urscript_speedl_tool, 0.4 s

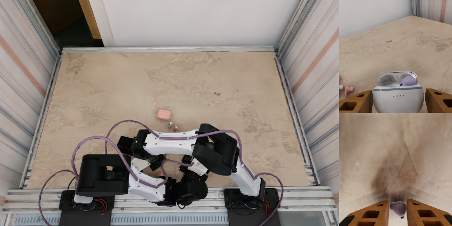R -55 946 327, 16 97 20, -55 -8 83, 15. L 108 846 308, 40 18 90, 89 15 -43, 49. Camera 962, -1 87 49, 100 1 0

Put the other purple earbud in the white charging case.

speedl(in_tool([-0.054, 0.040, -0.171, -0.24, 0.24, 0.36]), a=5) # right
rq_move(226) # right
speedl(in_tool([0.000, 0.000, 0.000, 0.00, 0.00, 0.00]), a=5) # left
rq_move(238) # left
